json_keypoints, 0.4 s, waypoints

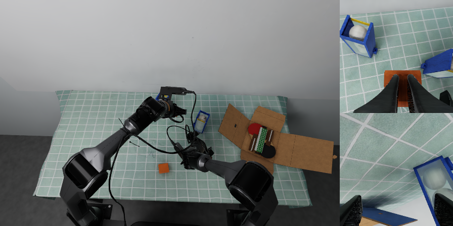R 326 -153 66, 58 -39 -71, 73 63 25, 78. L 409 -4 218, 53 -24 -81, -19 -97 17, 9. Camera -7 -4 911, 50 1 -87, 3 -100 0
{"right": {"points": [256.0, -106.4, 151.4, 289.7, -184.4, 53.5, 361.5, -122.2, 77.8]}, "left": {"points": [344.6, 25.2, 315.1, 405.7, -18.4, 220.4, 411.3, 10.1, 215.4]}}

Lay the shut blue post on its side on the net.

{"right": {"points": [269.7, -86.7, 146.8, 327.5, -174.5, 70.8, 382.6, -94.0, 83.4]}, "left": {"points": [345.7, 25.1, 316.0, 407.1, -13.6, 220.0, 410.7, 5.7, 216.6]}}
